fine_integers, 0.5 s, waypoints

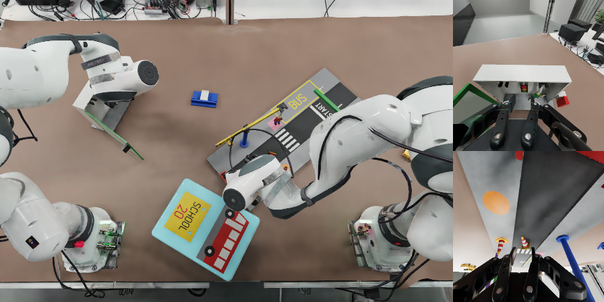R 232 -125 69, 55 -38 -74, 58 82 1, 37. L 472 468 161, 25 66 -71, 93 -36 0, 35. Camera -80 21 1045, 34 1 -94, 0 -100 -1
23161,-12491,6893,7414,23099,-2734,3655,47234,46780,16147,-21077,-14484,-8755,3535

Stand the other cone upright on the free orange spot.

23754,-13242,6259,7362,23085,-2793,3615,47233,46774,16150,-21076,-14484,-8755,3572
